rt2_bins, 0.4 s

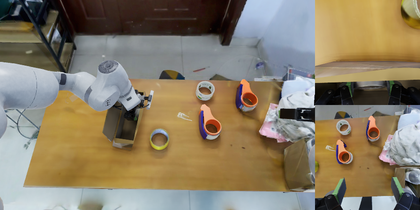R 349 -410 386, 46 2 -89, -2 -100 -3, 87. L 517 100 36, -3 -20 -98, -99 14 0, 60. Camera 69 -10 954, 47 1 -88, 2 -100 0

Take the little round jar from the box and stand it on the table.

0 128 128 128 128 128 128 0 128 127 187 128 128 128 196
